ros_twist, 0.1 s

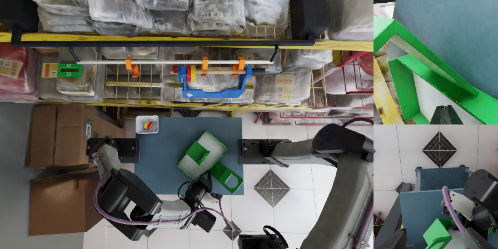R -252 -166 235, -19 11 -98, 2 99 11, 43. L -101 -83 -15, 62 -49 -62, -43 44 -78, 0. Camera 0 -4 775, 13 2 -99, 1 -100 -2

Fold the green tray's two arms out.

right_twist: {linear: {x: 0.000, y: 0.000, z: 0.000}, angular: {x: 0.00, y: 0.00, z: 0.00}}
right_gripper: {position: 0.044}
left_twist: {linear: {x: 0.117, y: 0.142, z: 0.033}, angular: {x: -0.05, y: 0.03, z: -0.06}}
left_gripper: {position: 0.000}
